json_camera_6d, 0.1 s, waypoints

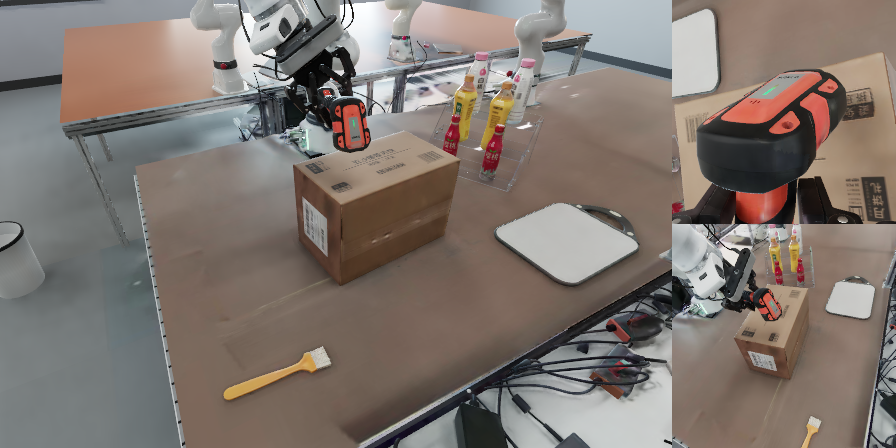R 10 -226 781, 50 63 59, -79 62 1, 38. Camera 665, 0 -80 -61
{"arm": {"position": [0.010, -0.226, 0.781], "rotation": [0.360, 0.467, -0.807, -0.788, 0.616, 0.006], "gripper": 0.038}}

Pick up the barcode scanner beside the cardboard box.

{"arm": {"position": [-0.008, -0.225, 0.768], "rotation": [0.358, 0.471, -0.806, -0.785, 0.620, 0.013], "gripper": 0.000}}
